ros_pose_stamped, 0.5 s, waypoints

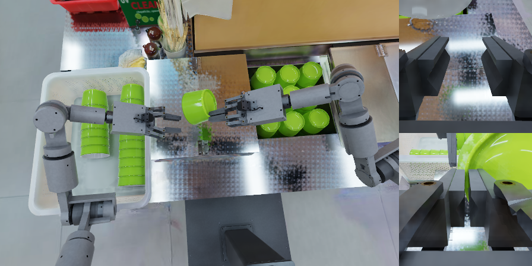R 461 132 313, 5 84 -53, 100 -4 4, 3. L 465 255 244, -2 -87 -49, -100 4 -4, 29. Camera 245 192 950, 25 -2 -97, -7 -100 0
right_pose: {position: {x: 0.4606, y: 0.1316, z: 0.3125}, orientation: {x: -0.625, y: -0.614, z: -0.359, w: 0.322}}
right_gripper: {position: 0.0031}
left_pose: {position: {x: 0.4645, y: 0.2550, z: 0.2444}, orientation: {x: 0.590, y: -0.631, z: 0.361, w: 0.352}}
left_gripper: {position: 0.0293}

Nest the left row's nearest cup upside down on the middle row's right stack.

right_pose: {position: {x: 0.4918, y: -0.0047, z: 0.3036}, orientation: {x: -0.633, y: -0.671, z: -0.288, w: 0.258}}
right_gripper: {position: 0.0000}
left_pose: {position: {x: 0.4672, y: 0.3302, z: 0.2450}, orientation: {x: 0.594, y: -0.628, z: 0.357, w: 0.353}}
